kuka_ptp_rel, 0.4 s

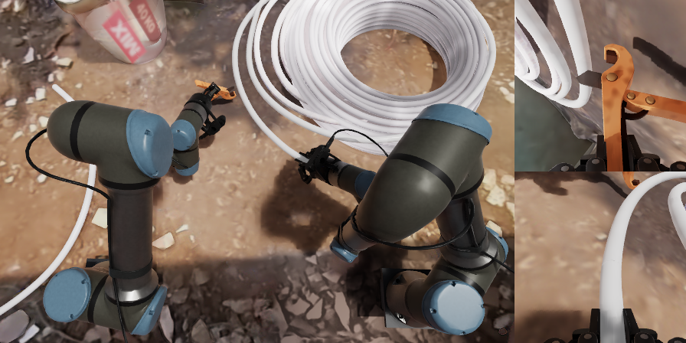R joints -37 -132 -144 50 86 -11, 425 -127 130, 49 52 -70, 83 -53 19, 22. L joints -100 -140 -116 43 91 132, 666 188 157, 82 -14 -56, -29 73 -62, 20. Camera 83 -1 1155, 27 2 -96, 3 -100 -1

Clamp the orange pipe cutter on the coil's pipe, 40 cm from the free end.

R: GRIP(0.0)
L: PTP_REL {A1 0.03, A2 0.06, A3 0.08, A4 -0.22, A5 -0.08, A6 -0.02}
L: GRIP(0.3)
